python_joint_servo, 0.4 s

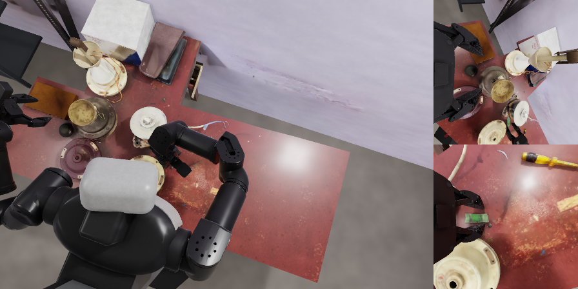R joints -66 -7 97 -85 64 -70 54, 264 39 11, 1 0 -100, -92 40 0, 44. L joints 28 35 58 -121 -16 48 -95, 269 546 229, 48 -28 -83, -50 -87 1, 92. Camera 135 -220 1307, 20 7 -98, 33 -95 0
right.servo_j([-1.147, -0.117, 1.694, -1.483, 1.120, -1.218, 0.944])
right.gripper.move(0.044)
left.servo_j([0.495, 0.605, 1.015, -2.116, -0.276, 0.845, -1.666])
left.gripper.move(0.092)

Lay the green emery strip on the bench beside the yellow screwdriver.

right.servo_j([-1.147, -0.116, 1.695, -1.483, 1.114, -1.216, 0.952])
right.gripper.move(0.038)
